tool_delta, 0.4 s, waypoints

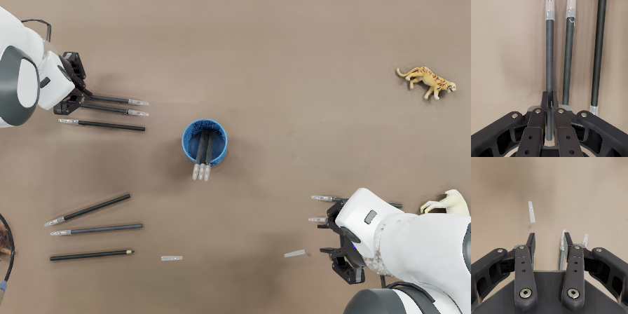R 173 769 -54, -29 96 -2, -6 0 100, 40. L -313 867 239, 15 99 -4, -11 -3 -99, 7. Camera 883, 1 99 12, 100 -1 0

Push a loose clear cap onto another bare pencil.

R501501502500500500501 L504496496502505502493
